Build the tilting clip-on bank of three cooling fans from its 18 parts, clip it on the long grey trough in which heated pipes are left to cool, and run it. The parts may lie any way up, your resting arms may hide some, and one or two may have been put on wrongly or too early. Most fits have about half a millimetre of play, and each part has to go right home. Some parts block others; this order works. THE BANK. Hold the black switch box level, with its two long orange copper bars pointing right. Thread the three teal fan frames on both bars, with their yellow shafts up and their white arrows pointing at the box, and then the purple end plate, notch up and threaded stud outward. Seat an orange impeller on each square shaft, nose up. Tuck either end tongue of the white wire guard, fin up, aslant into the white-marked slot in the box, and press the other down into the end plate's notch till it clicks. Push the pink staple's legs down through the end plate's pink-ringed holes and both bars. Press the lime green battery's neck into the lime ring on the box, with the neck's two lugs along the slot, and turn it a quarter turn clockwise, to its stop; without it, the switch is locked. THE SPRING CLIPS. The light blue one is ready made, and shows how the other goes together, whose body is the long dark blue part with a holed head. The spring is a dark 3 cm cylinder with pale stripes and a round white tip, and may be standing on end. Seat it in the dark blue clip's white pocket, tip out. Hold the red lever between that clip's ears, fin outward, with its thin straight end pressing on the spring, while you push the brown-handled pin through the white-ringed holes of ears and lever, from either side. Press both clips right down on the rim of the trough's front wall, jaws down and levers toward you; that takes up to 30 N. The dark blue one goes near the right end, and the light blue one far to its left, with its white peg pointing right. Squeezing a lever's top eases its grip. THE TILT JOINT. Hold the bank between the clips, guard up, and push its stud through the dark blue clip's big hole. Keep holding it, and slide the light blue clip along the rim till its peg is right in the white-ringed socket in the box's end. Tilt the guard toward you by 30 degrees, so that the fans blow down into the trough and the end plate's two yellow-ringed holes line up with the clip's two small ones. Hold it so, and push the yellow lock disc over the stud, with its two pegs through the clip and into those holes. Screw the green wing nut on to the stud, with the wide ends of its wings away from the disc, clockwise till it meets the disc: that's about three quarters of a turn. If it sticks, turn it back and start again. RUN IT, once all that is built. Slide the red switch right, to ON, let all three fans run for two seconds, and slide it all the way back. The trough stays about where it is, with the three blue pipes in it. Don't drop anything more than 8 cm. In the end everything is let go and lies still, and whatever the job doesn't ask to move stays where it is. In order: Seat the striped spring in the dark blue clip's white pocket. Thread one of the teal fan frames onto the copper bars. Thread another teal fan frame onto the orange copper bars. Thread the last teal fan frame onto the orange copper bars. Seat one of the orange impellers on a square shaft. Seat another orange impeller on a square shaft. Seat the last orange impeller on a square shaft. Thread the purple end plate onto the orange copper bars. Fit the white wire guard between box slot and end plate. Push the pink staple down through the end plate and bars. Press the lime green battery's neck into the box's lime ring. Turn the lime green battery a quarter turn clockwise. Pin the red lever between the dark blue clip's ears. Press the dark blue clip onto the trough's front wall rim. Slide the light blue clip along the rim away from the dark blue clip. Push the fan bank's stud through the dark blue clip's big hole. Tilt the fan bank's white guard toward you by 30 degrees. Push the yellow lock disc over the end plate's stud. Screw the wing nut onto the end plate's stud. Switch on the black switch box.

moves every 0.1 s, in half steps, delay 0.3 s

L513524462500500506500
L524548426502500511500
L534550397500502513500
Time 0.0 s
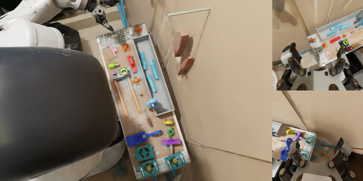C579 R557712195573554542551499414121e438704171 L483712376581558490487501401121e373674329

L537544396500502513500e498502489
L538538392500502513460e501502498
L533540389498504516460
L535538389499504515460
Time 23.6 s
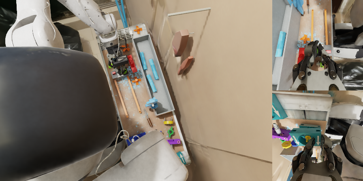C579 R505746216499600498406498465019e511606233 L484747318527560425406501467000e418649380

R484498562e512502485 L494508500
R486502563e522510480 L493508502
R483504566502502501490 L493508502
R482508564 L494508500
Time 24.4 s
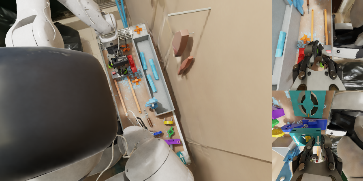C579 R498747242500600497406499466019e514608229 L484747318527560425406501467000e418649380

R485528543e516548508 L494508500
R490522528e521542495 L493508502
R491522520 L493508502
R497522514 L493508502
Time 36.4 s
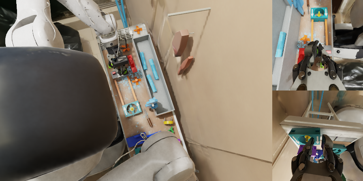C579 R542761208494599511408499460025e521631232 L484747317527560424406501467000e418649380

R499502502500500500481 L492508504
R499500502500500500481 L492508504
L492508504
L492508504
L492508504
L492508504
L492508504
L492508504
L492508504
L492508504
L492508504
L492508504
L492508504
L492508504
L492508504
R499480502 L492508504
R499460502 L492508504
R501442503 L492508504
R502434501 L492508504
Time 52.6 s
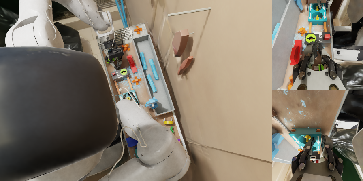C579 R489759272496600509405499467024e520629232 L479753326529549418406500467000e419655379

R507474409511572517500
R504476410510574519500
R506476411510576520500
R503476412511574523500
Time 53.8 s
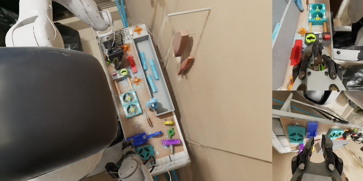C579 R495743231489592537450462578030e522627158 L479753326529549418406500467000e419655379

R519486441511568536540
R524488443508566537527
R531494443506562538511
R526498444506558542500
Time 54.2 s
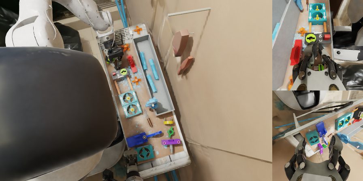C579 R495739217486586550505450587090e502624137 L479753326529549418406500467000e419655379

R526502450506556544500
R527506459507556547500
R528516476508552549500
R528522487509552552500
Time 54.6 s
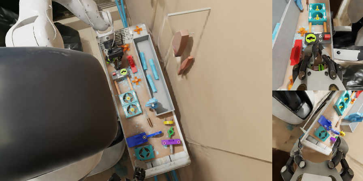C579 R499738208485577562557456569109e495619134 L479753326529549418406500467000e419655379

R534538525514546551500
R538554554516540550500e388706450
R539552577518532534500
R540544592519522517500e401706522
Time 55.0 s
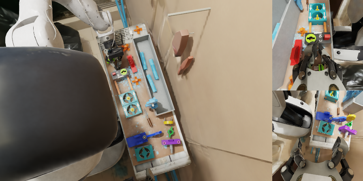C579 R504741204482567572590482540109e490630130 L479753326529549418406500467000e419655379

R538526585517512506500
R527520562510504501500
R514510532
R504502512e511502504
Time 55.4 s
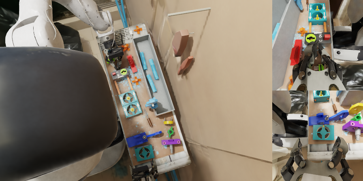C579 R510752218481555581597501522109e472666128 L479753326529549418406500467000e419655379

Re511490498
hold
hold
hold
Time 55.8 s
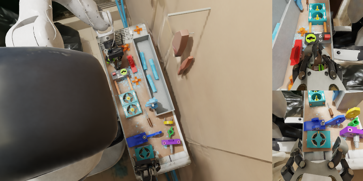C579 R511754222482554582598500522109e472674131 L479753326529549418406500467000e419655379

R501506509506502502507
R502512518510502501507
R500516519508502503500
R498510516506500502500e519506507
R499510510e523496502
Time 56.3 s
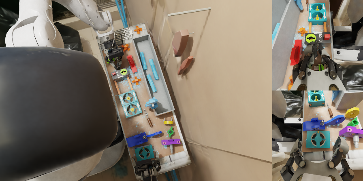C579 R512754223482552584598500521113e472674131 L479753326529549418406500467000e419655379

R502512501
R503512499
R500512500
R499514502
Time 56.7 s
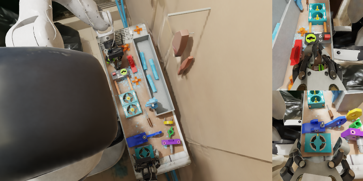C579 R512757225481549585598500521115e474677133 L479753326529549418406500467000e419655379

R501510503e516494502
R501504503502502501460e516490497
R501500498500500500460
R499500497500500500460
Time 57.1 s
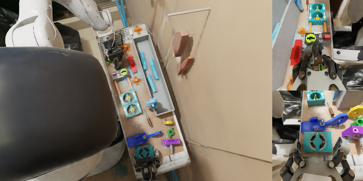C579 R512759226482548586598500521115e475678134 L479753326529549418406500467000e419655379

R499500497500500500460
R500500500500500500460
hold
hold
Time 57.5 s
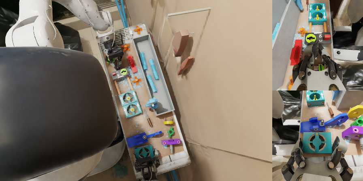C579 R512759226482548586598500520103e477677134 L479753326529549418406500467000e419655379

hold
hold
R500494500
R500486500
R500490500
R501496498
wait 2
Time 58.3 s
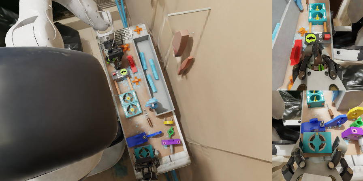C579 R512758226482548586598501521103e477676133 L479753326529549418406500467000e419655379

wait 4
R501498498475498493490
R499496496450498487490
R497484501444496485490
R496488501443496486490
R499486502444494485490
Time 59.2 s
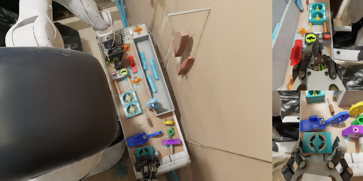C579 R512759225485564575598500520103e477674132 L479753326529549418406500467000e419655379

R502484505444494485490
R501484509444496485490
R502484511445496483490
R500488513444494485490
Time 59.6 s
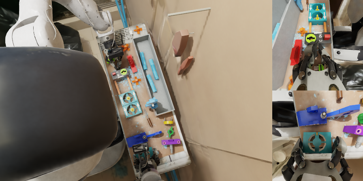C579 R512758222490589544598500522103e480674133 L479753326529549418406500467000e419655379

R498490516446494485490
R500494517448494486490e737394609
R521498482431494480490e768336666
R534502457414494472490e750310734
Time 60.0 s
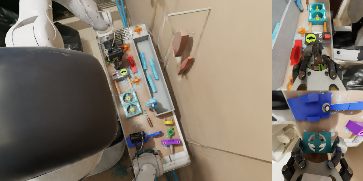C579 R512757221499600505597500523103e488685145 L479753326529549418406500467000e419655379

R550504435402492465490e706312782
R574504422403492457490e644334784
R592504424412492454490e573372761
R585500451447492464490e524428661
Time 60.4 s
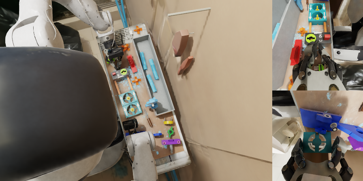C579 R502758229496597478596509526103e518672171 L479753326529549418406500467000e419655379

R553496500486490480460
R514500503499498496460
R506502500501500498460
R506502500501500498460
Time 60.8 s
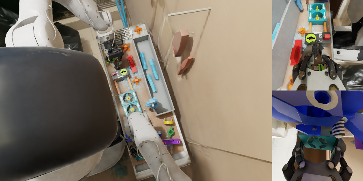C579 R512758219514581443596502527098e531657202 L479753326529549418406500467000e419655379

R506502500
R506502500
R506502500
R506502500
R506502500
R506502500
R506502500
R506502500
R504496499
R500490500
R501494496509502505490e508464496
R502500494518504510490e511452481
